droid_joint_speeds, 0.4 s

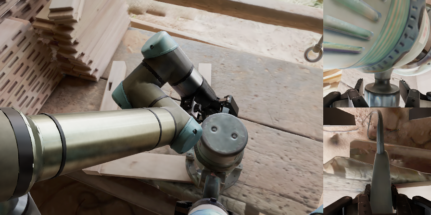R joints 134 -117 144 -128 -104 48, 171 -46 147, 29 -4 -96, 9 100 -2, 35. L joints 48 -72 118 -154 -125 -39, 406 -86 132, -20 -59 -78, 7 78 -62, 64. Camera 71 -1 768, 50 14 -85, 14 -99 -8

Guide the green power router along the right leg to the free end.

[0.00, 0.00, 0.00, 0.00, 0.00, 0.00, 1.00, 0.00, 0.00, 0.00, 0.00, 0.00, 0.00, 0.32]
